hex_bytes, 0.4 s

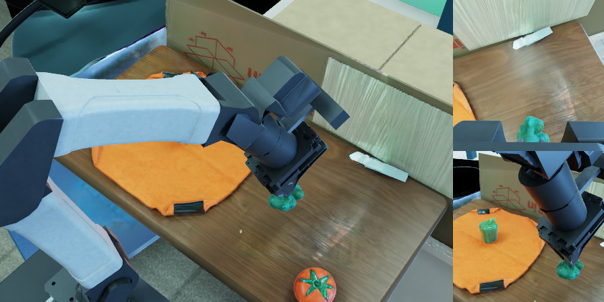R 84 675 497, 49 82 30, 52 0 -86, 19. Camera 759, 0 77 64, 100 0 0

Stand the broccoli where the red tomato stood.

7F97F6804800800800FFF
